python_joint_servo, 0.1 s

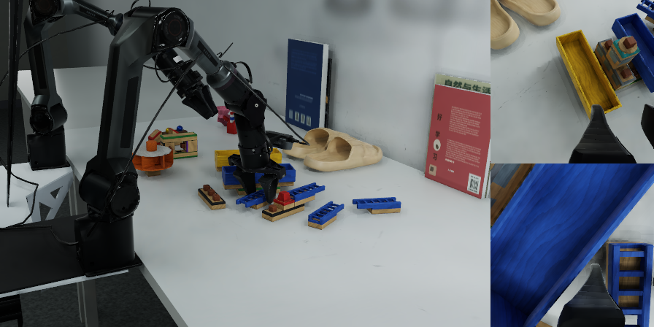R joints 16 105 -58 7 31 -10, 354 -186 22, 25 9 -96, 37 -93 1, 48. L joints -32 88 -61 -19 25 20, 340 51 157, 48 -47 -74, -65 -76 5, 38. Camera -200 -1169 451, 44 84 -30, 89 -46 1
right.servo_j([0.273, 1.831, -1.013, 0.117, 0.539, -0.182])
right.gripper.move(0.048)
left.servo_j([-0.554, 1.542, -1.057, -0.326, 0.436, 0.350])
left.gripper.move(0.038)

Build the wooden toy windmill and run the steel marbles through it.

right.servo_j([0.270, 1.827, -1.002, 0.126, 0.532, -0.202])
right.gripper.move(0.005)
